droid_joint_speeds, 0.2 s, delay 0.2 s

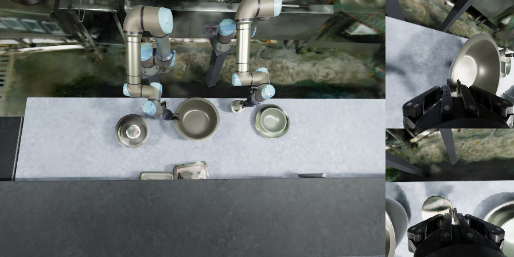R joints -105 -71 104 -122 -103 5, -562 -230 104, 7 20 -98, -33 -92 -21, 7. L joints 244 -86 126 -127 -60 -6, -490 251 112, -18 -47 -86, -30 -81 51, 21. Camera -861 341 1600, 18 -11 -98, -35 -94 4

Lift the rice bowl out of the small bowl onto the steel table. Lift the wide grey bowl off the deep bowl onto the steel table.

[0.00, 0.08, 0.06, -0.15, 0.00, 0.00, 0.99, 0.00, 0.16, 0.10, -0.26, 0.00, 0.00, 1.00]
